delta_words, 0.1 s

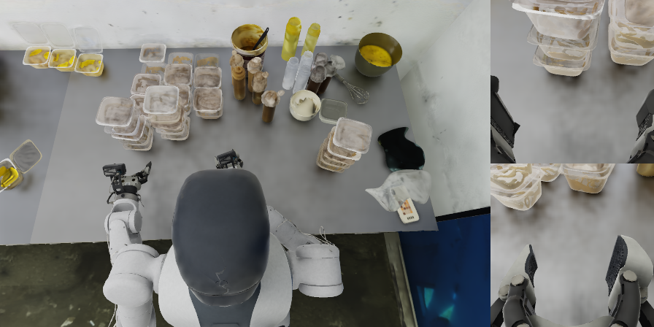R -85 1009 388, -40 25 88, 92 8 39, 76. L -437 961 331, -12 27 96, 99 0 12, 120. Camera 1114, 0 94 33, 100 0 0

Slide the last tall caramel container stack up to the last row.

R right 73 down 9 near 16 tipnear 2 cw 5 tipleft 1 close 1 L right 0 tipaway 0
